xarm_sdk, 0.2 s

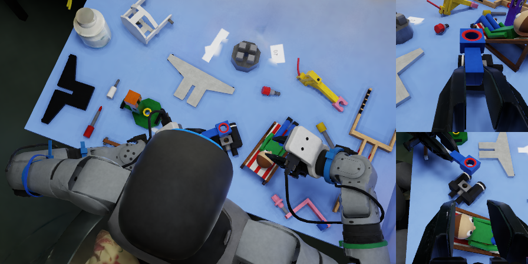R 190 -112 145, 8 81 -58, 99 -10 -1, 30. L 175 31 74, 63 -72 -29, -75 -66 2, 16. Camera -14 -32 1008, 20 8 -98, 36 -93 0
right.set_servo_cartesian([189.5, -112.1, 145.0, -178.8, -54.6, 83.0])
right.set_gripper_position(315)
left.set_servo_cartesian([175.3, 31.1, 74.0, 176.9, -73.2, -45.4])
left.set_gripper_position(161)

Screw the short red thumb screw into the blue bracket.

right.set_servo_cartesian([189.5, -112.1, 144.9, -178.7, -54.5, 83.0])
right.set_gripper_position(323)
left.set_servo_cartesian([165.0, 19.6, 46.3, 177.0, -73.1, -47.5])
left.set_gripper_position(0)
